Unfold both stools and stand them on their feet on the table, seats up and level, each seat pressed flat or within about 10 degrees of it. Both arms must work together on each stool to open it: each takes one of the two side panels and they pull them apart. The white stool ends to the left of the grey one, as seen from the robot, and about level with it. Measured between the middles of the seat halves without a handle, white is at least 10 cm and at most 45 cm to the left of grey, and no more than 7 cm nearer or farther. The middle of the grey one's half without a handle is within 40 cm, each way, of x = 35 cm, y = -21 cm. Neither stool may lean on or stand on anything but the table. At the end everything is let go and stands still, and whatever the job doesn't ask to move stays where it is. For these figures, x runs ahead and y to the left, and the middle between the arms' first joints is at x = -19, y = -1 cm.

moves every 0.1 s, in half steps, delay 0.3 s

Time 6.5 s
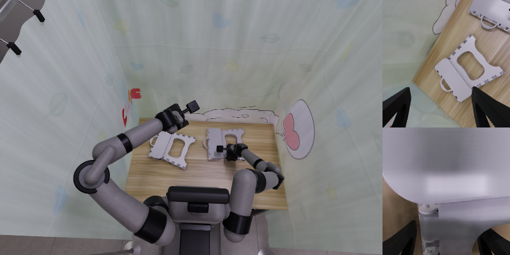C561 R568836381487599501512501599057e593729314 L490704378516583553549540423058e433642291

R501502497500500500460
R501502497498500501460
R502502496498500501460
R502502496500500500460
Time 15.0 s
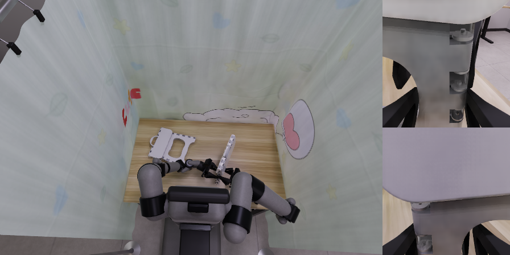C561 R545806344410506542543510590050e605735280 L548813341589509456457490410042e461744327

R502504496499500498460 L498500504
R503504498499500498460 L498500504
R503504498 L498504504
R503504498
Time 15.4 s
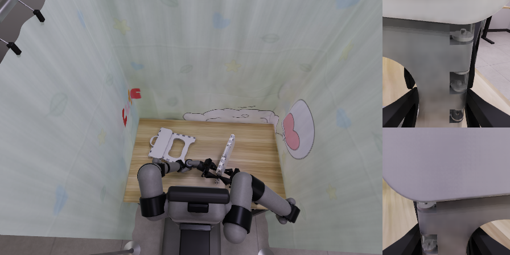C561 R545806344409506542542511590042e605735280 L548813341590509457458490410042e460744327

R503502498
R504502499
R504502499 L502498503
R503502498
R503502498
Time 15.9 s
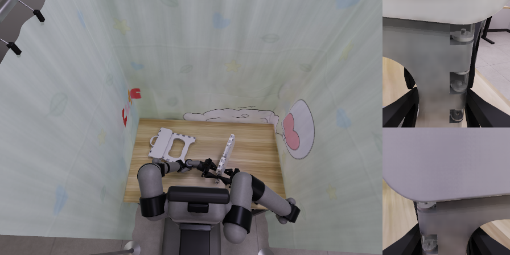C561 R545806344409506542542511590042e605735280 L548813341590509457458490410042e460744327

R504502499
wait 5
R505500497500500500505 L497496502501500502505
R509498496 L493496504
R523496492 L486498512503500505500
R538496489 L487494516505500504500
R563500486498498497500 L490494524507498507500
R584506484498498494500 L488502532508496512500
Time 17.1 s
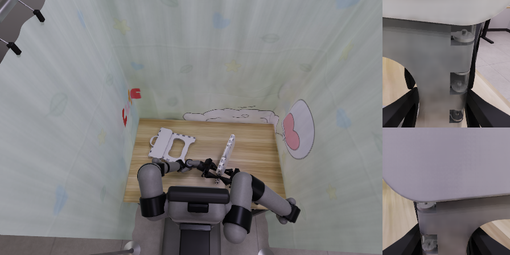C561 R545806343409506542542511590042e606735280 L548812341589510456457489410042e460744328

R500500500500500500500 L500500500500500500500
R500500500 L500500500500500500500
R488492503 L487504492
R483490504 L492500491
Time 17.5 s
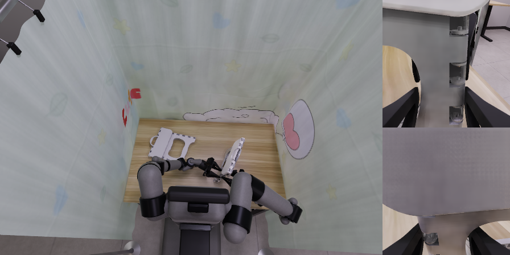C561 R552807341409507541542514590042e607733280 L551810341589512455456489411042e459742329

R485490506 L494500494
R487490506 L498500494
R488490508 L499500496
R488490508502500503490 L499500496502500499515
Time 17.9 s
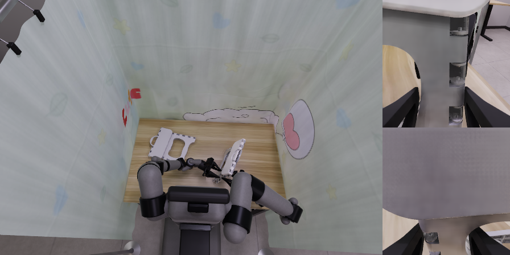C561 R552808341409509540541514590042e607733280 L550811341589512456457488411042e459742329

R487490506 L499498496502500499515
R489492505 L501498497502500499510
R489492502
R488492501 L506496501
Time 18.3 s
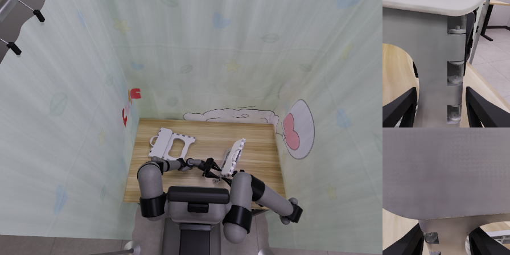C561 R552808341409509541542514590042e607733280 L549811341589512456457488410050e459742329

R491494501 L504496499
R489496502498498497490 L499500503501500502500
R485498503496500491490 L494506502502500503500
R483496507493500483490 L489512502504502507500
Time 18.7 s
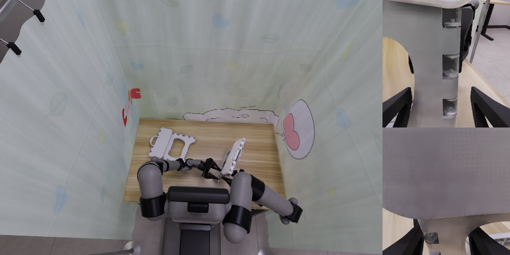C561 R552807342409508541542513590042e607732280 L548812341589513456458488410055e458742329

R488500508490498478490 L485516503507502510500
R490498509493498478490 L486514505507500510500
R491500508495500482490 L486514507506498508500
R498500504496500491490 L491510501
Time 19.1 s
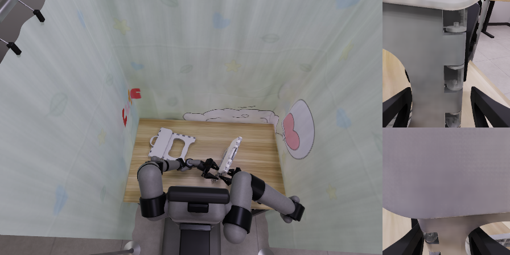C561 R547807343410516541544515589041e608729281 L548813341589515456457489410056e458741329

R504500499 L493508497
R506500498 L496506498
R505500497 L496506498
R505500497 L496506498
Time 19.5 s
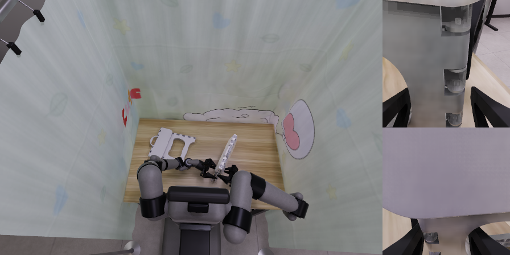C561 R545807344412526540544514588041e610724283 L546814342589519458459491409056e457740330

R505500497 L497506499
R504500499 L497504499
hold
hold
hold
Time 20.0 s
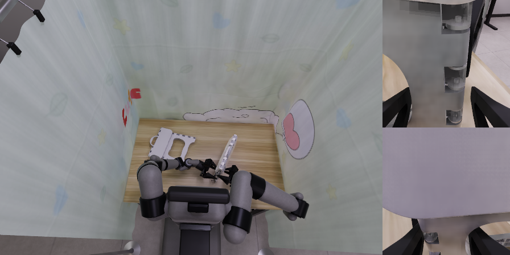C561 R545807344412526540544514588041e610724283 L546814342588520458459491409056e457740330

hold
L495498503
L493496504
L494496506
L499498503
L503496501499500498460
L503496501499500498460
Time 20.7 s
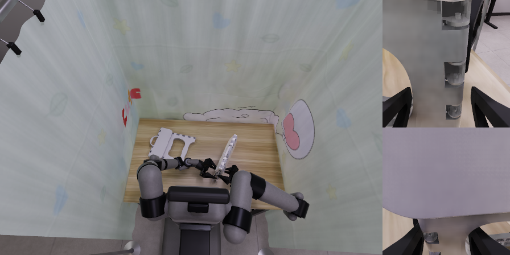C561 R545807344412527540544514589041e610724283 L545814342588521458459491409056e456740330

R503500505 L504494499499502498460
R502500503 L503496498499502498460
R502500503 L503496498499502498460
R502500503 L502496499
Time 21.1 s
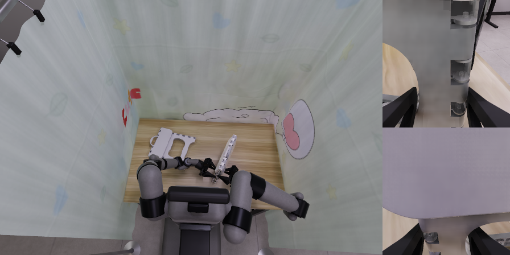C561 R545807343412527539543514589041e610724283 L545814343588521458459491409045e456739330

R502502503 L502498499
R502502503 L502498499
L502498496
hold
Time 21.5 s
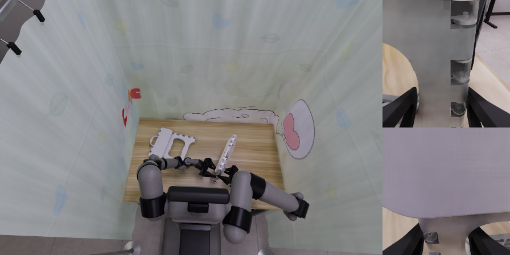C561 R545807344412526539543514589041e610724283 L545814343588521457458490410045e456739330

hold
R506500501501500497505 L497500499500500500505
R509500499 L494500502
R524502496 L494500506
R538500491 L492500510
